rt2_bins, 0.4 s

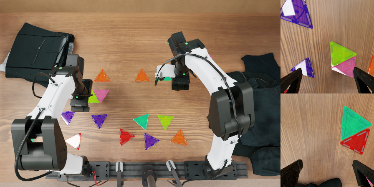R 363 -135 77, -1 -1 -100, 100 -2 -1, 85. L 280 250 70, -1 -1 -100, 100 -4 -1, 85. Camera 26 28 899, 32 0 -95, -1 -100 0

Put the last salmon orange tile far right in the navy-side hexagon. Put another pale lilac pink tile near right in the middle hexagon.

0 81 126 125 127 129 119 18 95 163 126 128 128 115 18
